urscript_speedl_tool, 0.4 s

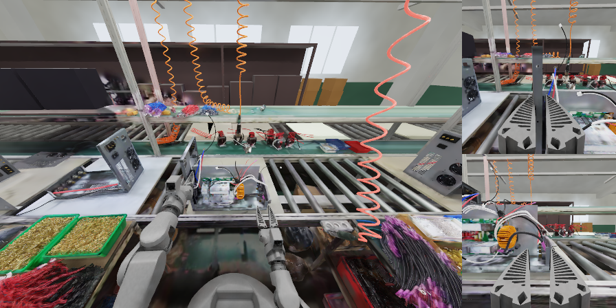R 181 641 434, -2 -2 100, 100 0 2, 53. L -219 456 508, -3 15 99, 100 0 3, 25. Base. Camera 717, 0 54 84, 100 0 0

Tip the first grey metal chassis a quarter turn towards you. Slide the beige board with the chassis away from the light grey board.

speedl(in_tool([0.011, 0.000, -0.021, 0.00, -0.06, 0.00]), a=5) # right
rq_move(140) # right
speedl(in_tool([0.000, 0.057, -0.001, 0.01, 0.00, 0.00]), a=5) # left
rq_move(255) # left
set_base([0.000, 0.000, 0.000])
